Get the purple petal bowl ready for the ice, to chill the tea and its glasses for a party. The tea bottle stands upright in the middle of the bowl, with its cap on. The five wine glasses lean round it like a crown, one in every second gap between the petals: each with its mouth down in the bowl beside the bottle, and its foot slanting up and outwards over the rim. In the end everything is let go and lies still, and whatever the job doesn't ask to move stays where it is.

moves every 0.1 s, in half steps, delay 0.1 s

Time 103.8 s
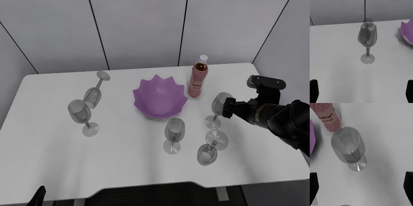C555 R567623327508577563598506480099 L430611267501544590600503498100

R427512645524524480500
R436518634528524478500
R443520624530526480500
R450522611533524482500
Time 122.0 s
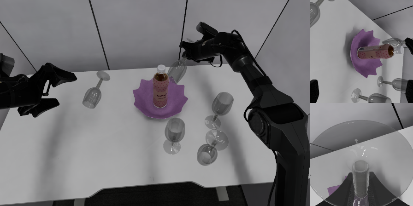C555 R533631395462571559587549496013 L443601327548563561566428522099

R502516494494498498490
R502514494
R502512496
R502510498
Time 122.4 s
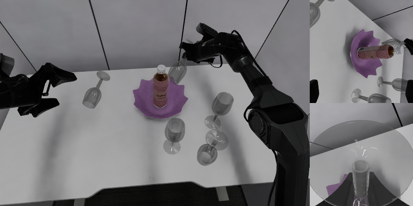C555 R533632394462572558587549496013 L443601327548563561566428522099

R500508498
R500504500
hold
hold
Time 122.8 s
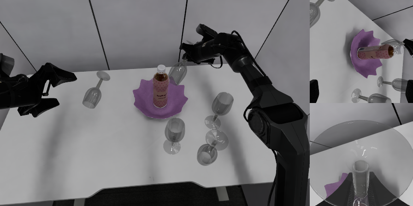C555 R534633394462573557587548496013 L443601327548563561566428522099

hold
hold
hold
R492518499
R486540499
